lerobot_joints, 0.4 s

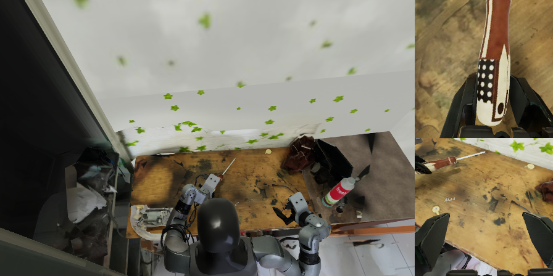R joints 9 -38 -67 -49 16 74 84, 178 -268 186, 73 36 -58, 42 -91 -3, 82. L joints -56 15 -20 -1 -75 92 50, 307 10 45, 44 -26 -86, -61 -79 -7, 30. Camera -133 46 1145, 56 -4 -83, -9 -100 -1
{"right_j1.pos": 8.7, "right_j2.pos": -38.4, "right_j3.pos": -67.3, "right_j4.pos": -49.4, "right_j5.pos": 16.4, "right_j6.pos": 74.3, "right_j7.pos": 83.7, "right_grip.pos": 100, "left_j1.pos": -56.0, "left_j2.pos": 15.0, "left_j3.pos": -19.7, "left_j4.pos": -0.6, "left_j5.pos": -75.3, "left_j6.pos": 91.8, "left_j7.pos": 49.9, "left_grip.pos": 37}

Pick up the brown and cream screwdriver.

{"right_j1.pos": 8.7, "right_j2.pos": -38.4, "right_j3.pos": -67.3, "right_j4.pos": -49.4, "right_j5.pos": 16.4, "right_j6.pos": 74.3, "right_j7.pos": 83.7, "right_grip.pos": 100, "left_j1.pos": -55.9, "left_j2.pos": 7.3, "left_j3.pos": -22.4, "left_j4.pos": 8.3, "left_j5.pos": -78.6, "left_j6.pos": 76.9, "left_j7.pos": 63.8, "left_grip.pos": 0}
